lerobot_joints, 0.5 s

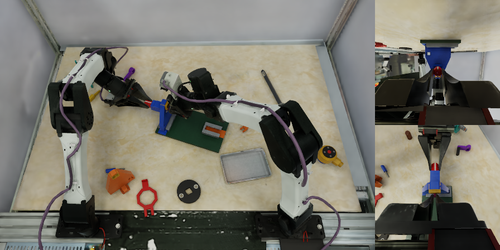R joints 38 110 72 3 -26 -21, 368 58 104, 30 80 -51, 94 -34 2, 7. L joints -2 140 118 -86 44 -66, 400 146 93, -25 -69 -68, 94 -34 -1, 22. Camera -167 -35 953, 49 4 -87, 1 -100 -4
{"right_j1.pos": 38.1, "right_j2.pos": 110.1, "right_j3.pos": 72.2, "right_j4.pos": 3.0, "right_j5.pos": -26.5, "right_j6.pos": -20.5, "right_grip.pos": 8, "left_j1.pos": -2.2, "left_j2.pos": 140.0, "left_j3.pos": 118.3, "left_j4.pos": -86.0, "left_j5.pos": 44.2, "left_j6.pos": -65.9, "left_grip.pos": 25}

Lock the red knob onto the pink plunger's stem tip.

{"right_j1.pos": 38.2, "right_j2.pos": 109.9, "right_j3.pos": 71.8, "right_j4.pos": 3.6, "right_j5.pos": -25.9, "right_j6.pos": -20.4, "right_grip.pos": 20, "left_j1.pos": -2.5, "left_j2.pos": 139.7, "left_j3.pos": 118.2, "left_j4.pos": -85.8, "left_j5.pos": 43.6, "left_j6.pos": -65.7, "left_grip.pos": 0}
